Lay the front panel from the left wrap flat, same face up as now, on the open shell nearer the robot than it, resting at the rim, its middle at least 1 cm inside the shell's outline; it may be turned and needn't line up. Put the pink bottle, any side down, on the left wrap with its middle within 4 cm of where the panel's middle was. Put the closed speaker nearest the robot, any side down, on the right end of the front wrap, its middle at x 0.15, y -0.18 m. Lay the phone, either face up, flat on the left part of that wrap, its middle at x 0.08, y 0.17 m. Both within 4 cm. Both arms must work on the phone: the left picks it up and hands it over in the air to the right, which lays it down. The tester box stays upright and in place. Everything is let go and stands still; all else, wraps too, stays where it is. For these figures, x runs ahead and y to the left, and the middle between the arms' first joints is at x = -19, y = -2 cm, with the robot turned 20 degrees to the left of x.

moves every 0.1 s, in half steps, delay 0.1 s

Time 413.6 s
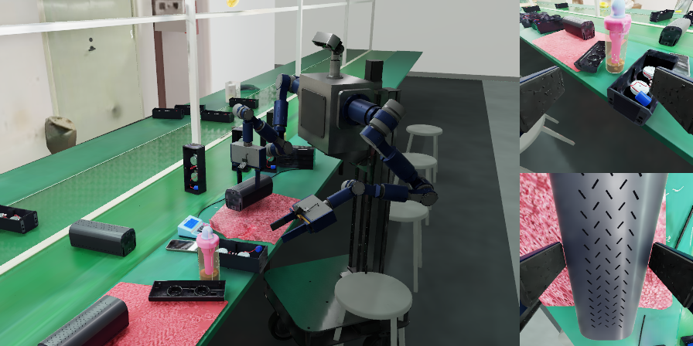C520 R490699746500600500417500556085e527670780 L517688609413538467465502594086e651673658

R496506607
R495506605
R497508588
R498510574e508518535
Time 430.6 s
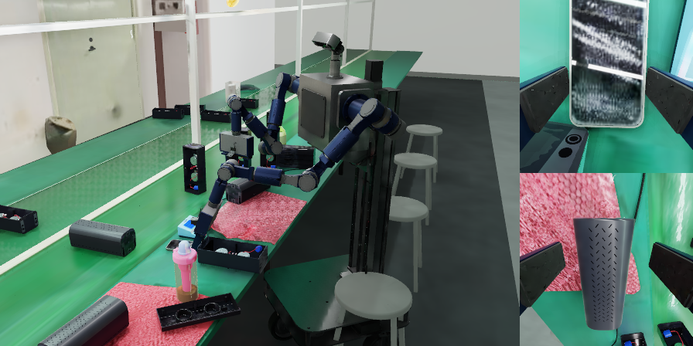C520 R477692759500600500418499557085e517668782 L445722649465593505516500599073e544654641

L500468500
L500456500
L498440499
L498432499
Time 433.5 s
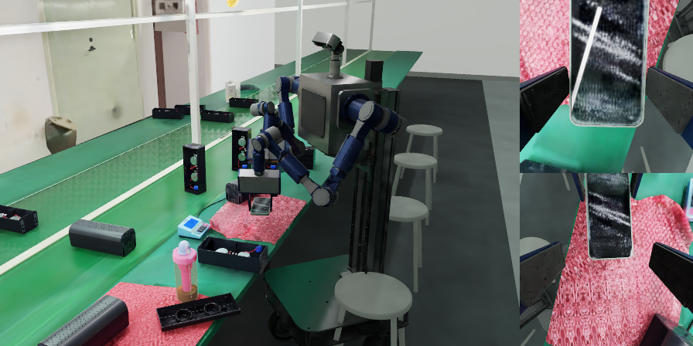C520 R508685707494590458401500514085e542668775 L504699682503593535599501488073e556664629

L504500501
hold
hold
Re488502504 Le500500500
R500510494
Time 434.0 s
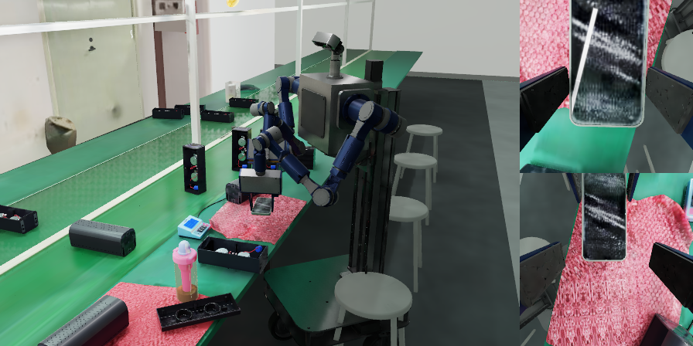C520 R508684707495590457401501514085e542668776 L505699682504593535599501488073e556664629

R500520489
R501538479502498501500
R502552471
R502546477
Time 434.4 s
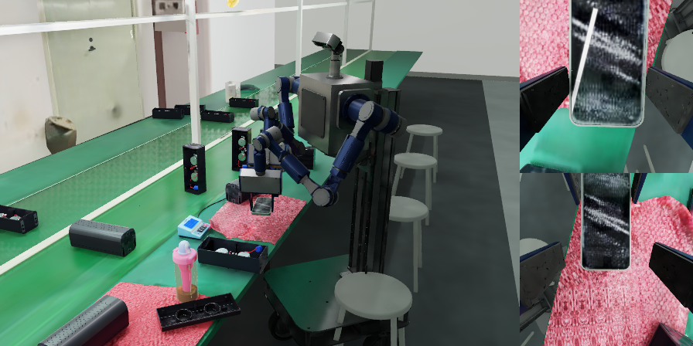C520 R508692702494590458401500514085e543670777 L505699682504593535599501488073e556664629

R500538483
R499530485
R500524489
R500512496499500502469
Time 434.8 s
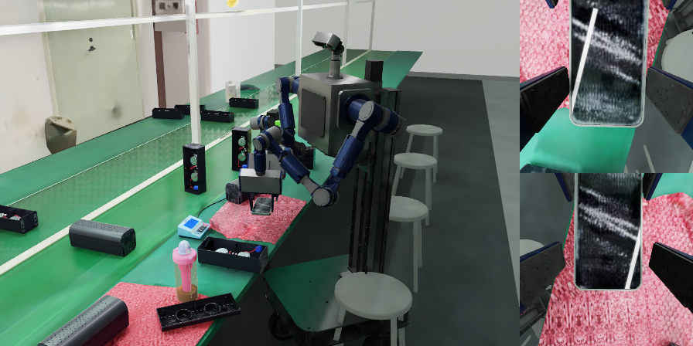C520 R508698699494590458401500513085e544671779 L505699682504593535599501488073e556664629

R500502500501500503469
R500500500502498501483
R498500499500498500483
R500500500500498500483
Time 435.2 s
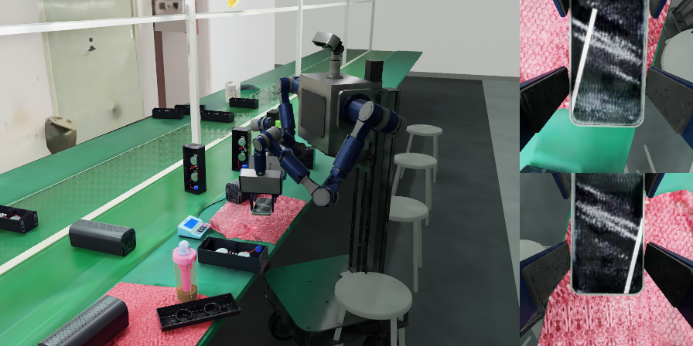C520 R508699699494591458401499514073e544671779 L505699682504593535599500487073e556664629

hold
hold
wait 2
L500500500500500500514
L500500500500500500513
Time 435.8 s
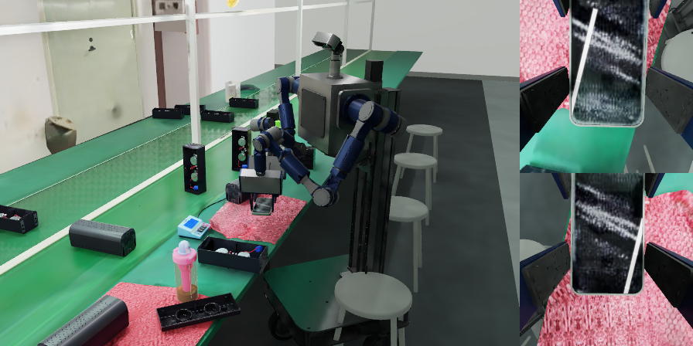C520 R508699699494591458401499513073e544671779 L505699682504593535599500488078e556664629

L500500500500502500508
hold
hold
hold
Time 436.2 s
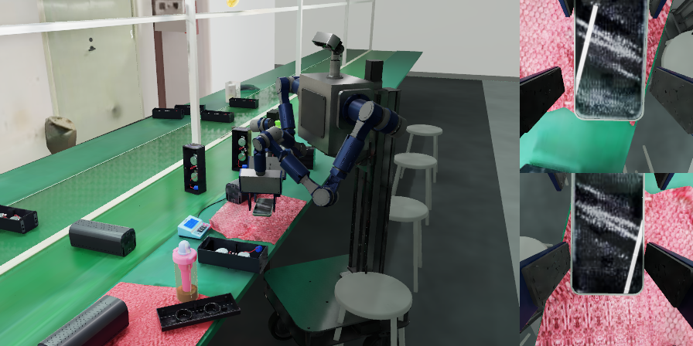C520 R508700700494591459401499513073e544671780 L505699682504593535599500488085e556663628

L500484494
L500468489
R502518501500502500490 L496450475504492501500
R503536499500504500490 L496436464504484500500
R507560498499508497490 L496456458510468495500
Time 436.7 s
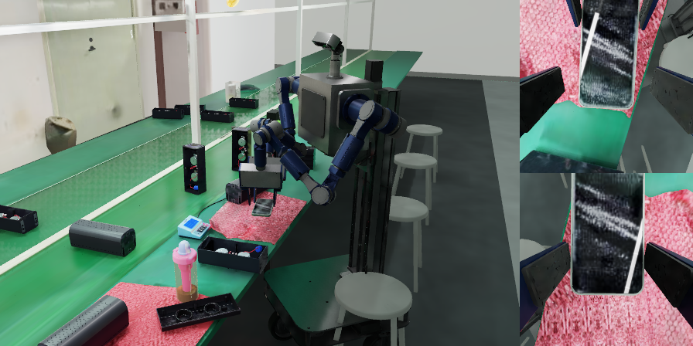C520 R508704698493590458401499515073e546673782 L504688676501592539600500498085e556663626

R509584499501510498490 L494476457515452495500
R508576501500508500490 L496492454517444494500
R506560502500506500490 L494498453520440492500
R504540501 L497500452521436491500
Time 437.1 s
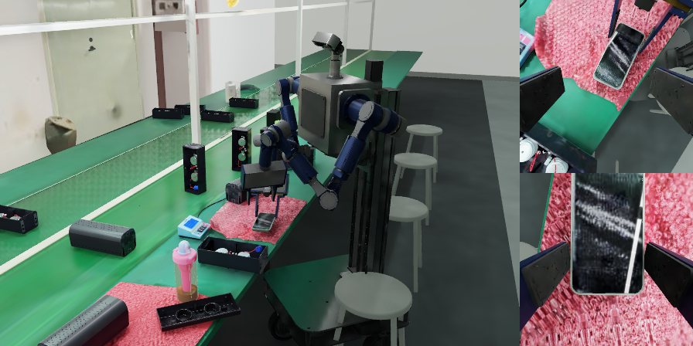C520 R510720699491591459402500520073e550675787 L503685666486586549591491541085e564667625

R500524500 L497498452520436492500
R500510500 L497498452520438492500
L497500452520438492500
R500502500500500500514 L497500452520438492500
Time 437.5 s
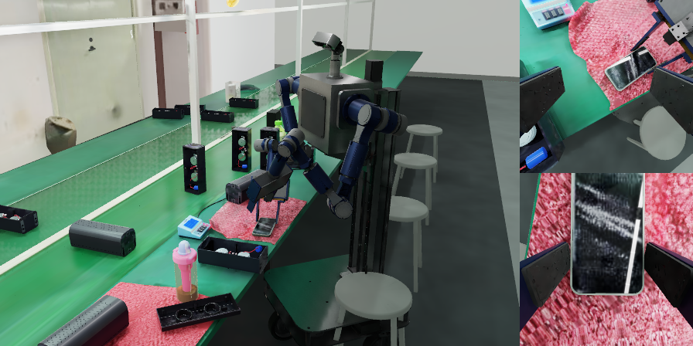C520 R510721699491591459402500521075e550676789 L502685654466580550560478577085e574674628

R500502500500500500514 L497500452520436492500
R500500500500500500507 L497498452520436492500
L497498452520438492500
L495500451520438492500
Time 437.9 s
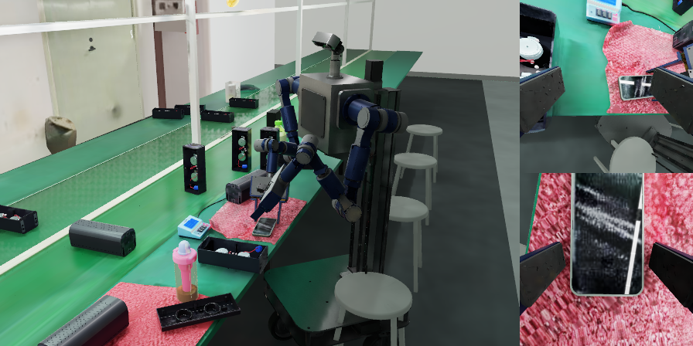C520 R510721699491591459402500521085e550676789 L501684645450576542521464591085e580678634

L495500449520438492500
R500484500 L495500445519438494500
R500468500 L496502441520436497500
R496438511 L496504437522436499500
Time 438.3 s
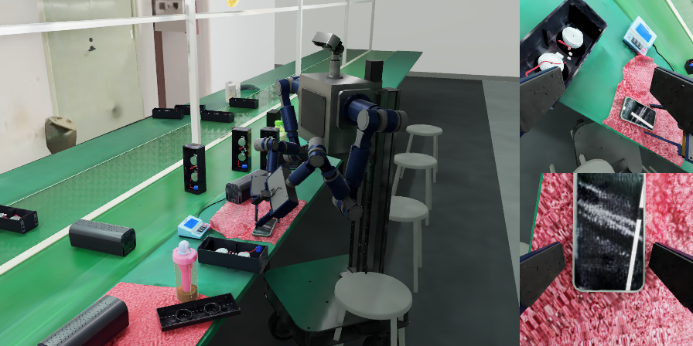C520 R510719699491591459402500521085e550675787 L499684633436573525475450583085e582681644

R492414521 L495506434521438501500
R486412533 L496510426522438504500
R481418544 L498512420521436506500
R486442533 L497518409519438511495
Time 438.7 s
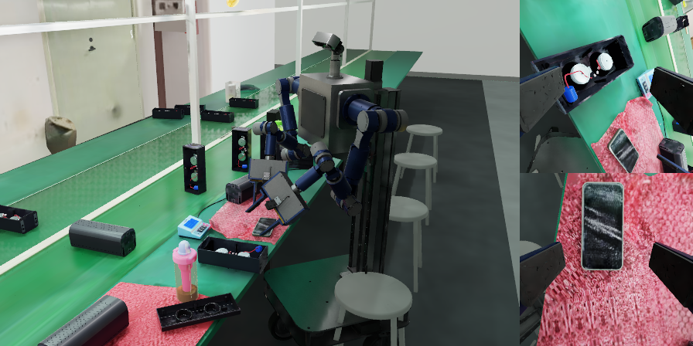C520 R507700706491591459402500521085e547674784 L498685616427568503443437552085e584681656

R490464520 L494524400519440518495e517498553
R496484511 L496530390516444527494e530500545
R499496502 L498534384510450531500
L498538384507456533495
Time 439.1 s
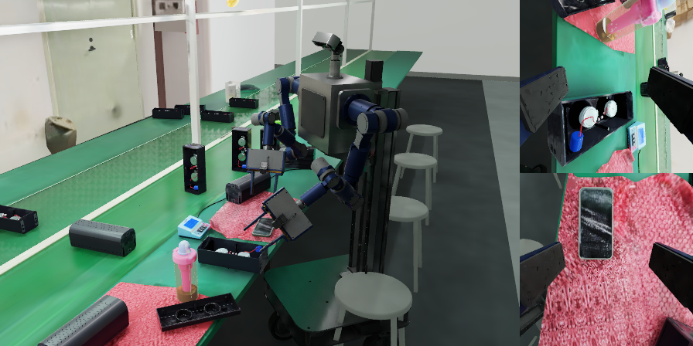C520 R506696709491591459402500521085e545673782 L497692588418551474444419516075e588681667

L496538383504460536500
L497544386506458536495
L495548392508454537500
L490552417511454534500
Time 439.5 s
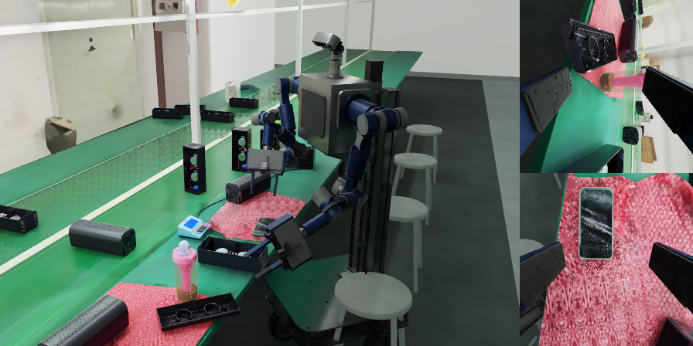C520 R506696709491591459402500521085e545673782 L496701566419533451463407498069e589680670

L485554443512456530500e455484517
L488540468510468519500
L491524484508480512500
L495510492504492508500
